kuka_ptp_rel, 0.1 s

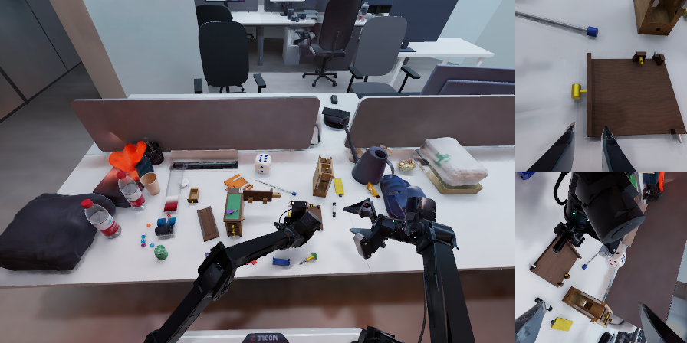R joints -21 71 72 -60 -51 -145, 308 -274 265, 56 62 -55, 35 42 84, 81. L joints -55 138 115 -23 -34 -32, 425 -145 73, 76 -15 -64, -17 -99 3, 25. Camera -57 29 865, 69 -2 -72, -2 -100 1

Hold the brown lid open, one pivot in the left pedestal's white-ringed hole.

R: PTP_REL {A1 -0.07, A2 0.02, A3 -0.06, A4 -0.03, A5 -0.04, A6 -0.09}
R: GRIP(81.8)
L: PTP_REL {A1 0.04, A2 0.60, A3 0.71, A4 -0.25, A5 -0.14, A6 -0.01}
L: GRIP(23.8)
